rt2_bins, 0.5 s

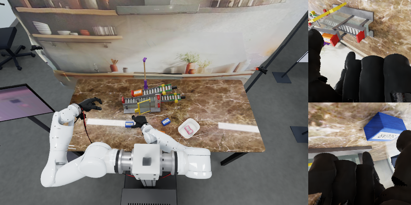R 387 139 48, 1 82 -58, -100 0 -1, 53, tips -8 -107 213, 5 -179 200, -24 -127 100, -12 -128 91, 9 -120 81. L 399 356 270, 2 -89 -46, 88 24 -41, 52, tips -39 111 206, -24 173 201, -28 125 101, -16 123 93, 2 118 87. Camera -164 -33 1264, 53 1 -85, 3 -100 0

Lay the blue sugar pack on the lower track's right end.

0 128 134 123 128 129 131 108 128 128 128 128 128 128 128 128 128 128 128 128 128 128 128 128 128 128 128 128 128 125 128 128 128 128 128 128 128 128 128 128 128 128 128 128 128
